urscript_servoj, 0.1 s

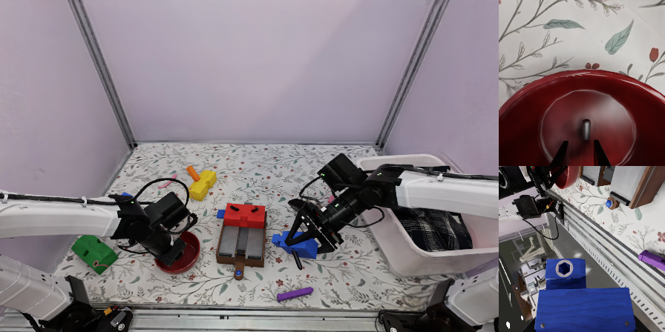R joints 44 82 54 -37 -55 43, 118 -89 172, -37 77 -52, 5 -55 -84, 60. L joints -47 78 36 -35 -5 -16, 177 228 29, 23 -12 -96, -53 -85 -3, 23. Camera -172 9 649, 77 2 -64, 2 -100 -1
servoj([0.7680, 1.4253, 0.9428, -0.6420, -0.9555, 0.7485]) # right
rq_move(94) # right
servoj([-0.8211, 1.3685, 0.6346, -0.6022, -0.0863, -0.2719]) # left
rq_move(193) # left

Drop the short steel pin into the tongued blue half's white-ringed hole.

rq_move(202) # right
servoj([-0.8125, 1.3976, 0.6327, -0.5612, -0.0568, -0.2527]) # left
rq_move(197) # left
